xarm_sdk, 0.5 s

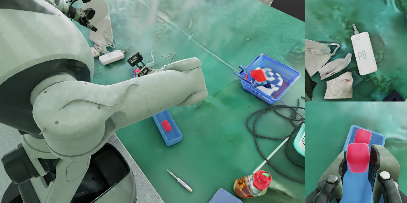R 397 131 101, 8 86 -51, 98 1 18, 29. L 351 445 247, 74 -31 -59, -39 -92 0, 121. Camera 3 -475 847, 36 45 -82, 78 -62 0
right.set_servo_cartesian([397.4, 131.1, 101.4, 160.4, -57.4, 107.4])
right.set_gripper_position(201)
left.set_servo_cartesian([350.8, 445.0, 247.3, -179.9, -53.5, -23.2])
left.set_gripper_position(850)

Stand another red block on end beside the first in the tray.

right.set_servo_cartesian([403.7, 133.3, 84.0, 172.1, -68.7, 86.5])
right.set_gripper_position(185)
